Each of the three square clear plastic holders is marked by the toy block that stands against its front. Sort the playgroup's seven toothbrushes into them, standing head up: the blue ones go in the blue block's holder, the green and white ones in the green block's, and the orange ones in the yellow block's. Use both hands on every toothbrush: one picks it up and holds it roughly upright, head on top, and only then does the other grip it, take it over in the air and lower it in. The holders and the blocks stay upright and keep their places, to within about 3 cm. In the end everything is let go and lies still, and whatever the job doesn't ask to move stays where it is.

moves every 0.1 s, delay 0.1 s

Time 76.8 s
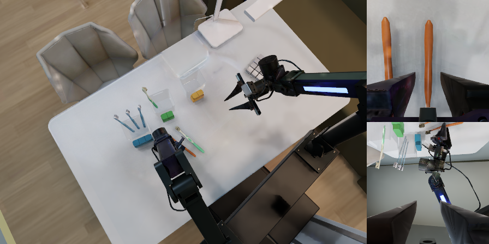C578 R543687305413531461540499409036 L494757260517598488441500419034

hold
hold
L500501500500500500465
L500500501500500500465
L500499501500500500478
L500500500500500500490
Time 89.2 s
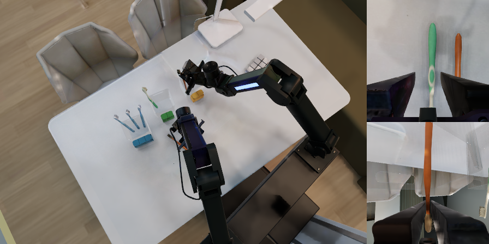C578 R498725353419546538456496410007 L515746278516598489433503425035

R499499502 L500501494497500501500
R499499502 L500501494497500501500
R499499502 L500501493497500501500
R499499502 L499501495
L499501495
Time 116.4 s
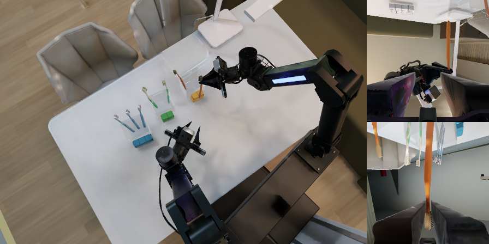C578 R517690331403524489508487401007 L514696288549523584413503549035

R499502537498513497495 L499492492502502501500
R499502537498514497495 L499492493502503500500
R499502537498514498495 L501494495502503500500
R500502537498513498495 L503495498502503500500
R500505538498513498495 L503496499503502501500
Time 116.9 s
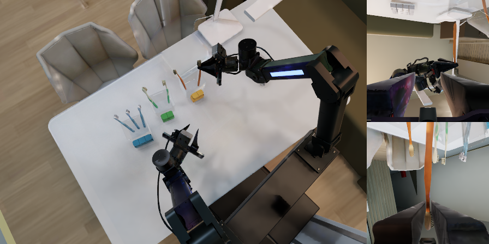C578 R516690347404527507488484402007 L513695285549523584413503550035

R500507537498514497495 L503495499503502501500
R501516532497514497495 L503495500503502501500
R501521529498513497495 L503495500502502500500
R501527523498513498495 L503495500502502500500
R501528517499514499495 L503495500502502500500
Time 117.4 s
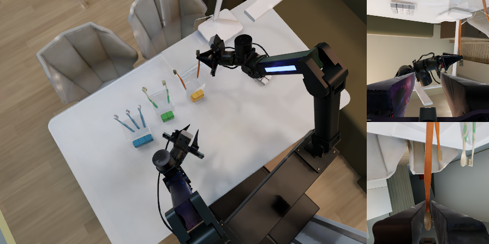C578 R516697361408532524469481407007 L513695285549523584413503550035

R500529511500512499495 L503496500502502500500
R500529506500510499495 L503496500502502500500
R501526504500506500495 L502496500
R501522504501503500495 L502496500
R500515504 L502496500
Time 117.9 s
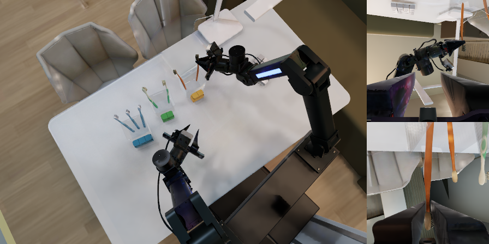C578 R517712363413535535457480412007 L513695285549523584413503550035

R500509504 L502497500
R500506504 L502497500
R500507504 L502497500
R500508504 L502498500
R500508504 L501498500
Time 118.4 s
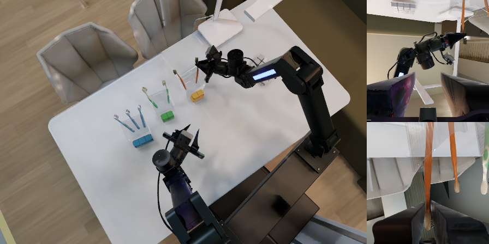C578 R517717363413535535457480412007 L513694285550522584414502551035

R501508503 L501498500
R501508503 L501498500
R500504504 L501498500
R500504504 L501498500
R500504504 L501498500
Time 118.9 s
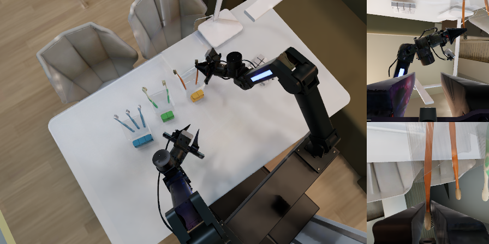C578 R516721363413535535457480412007 L513694285550522584414502551035

R501505503 L501498500
R501505503 L501498500
R500505503
R501504503
R501501504
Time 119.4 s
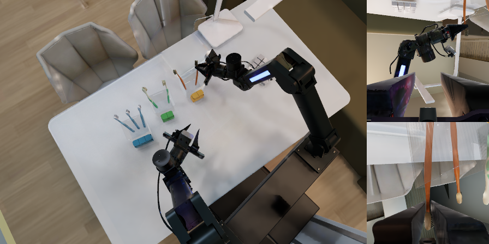C578 R517724363413535535457480412007 L513694285550521584414502551035

R500499504
R501499503
R501500503
R501500503
R501500503
R501500503
R501500503
R501500503
R501500502
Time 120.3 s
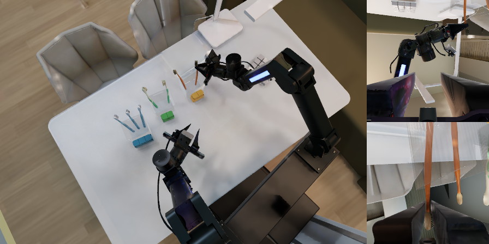C578 R516724363413534536456480412007 L513694285550521584414502551035

hold
hold
hold
R500500501500500500521
R500500500500500500521
R500500500500500500515
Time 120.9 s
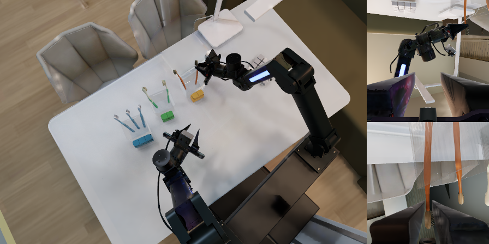C578 R517724364413534536456481412017 L513694285550521584414502551035

hold
R505499498
R509497496
R516493494
R519488492
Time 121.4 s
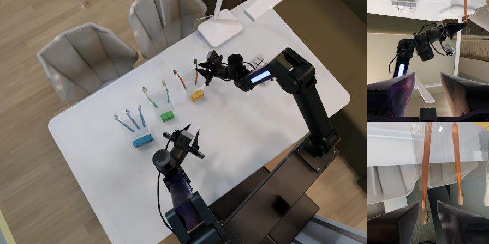C578 R519724363414535537455481413026 L513694285550521584414502551035

R520483491
R519481491
R517477492
R516477492
R515476492
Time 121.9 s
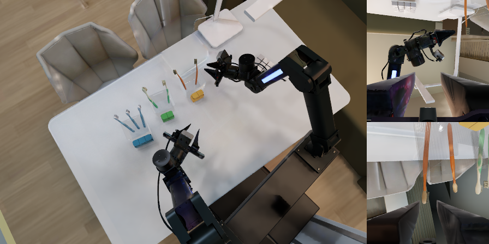C578 R529717359414534537455481413026 L513694285550521584414502551035

R515476492
R513479493500499500540
R512482493499499500540
R509488494499499500540
R506491495499500500526
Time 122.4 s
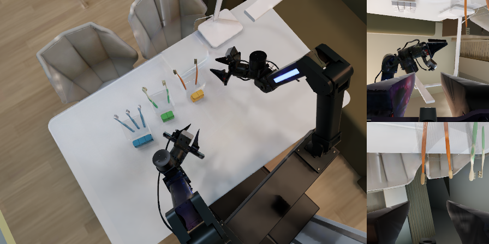C578 R535707357413533537455481413064 L513694285550521584414502551035

R503496496499500500514
R501498497499499500505
hold
hold
hold
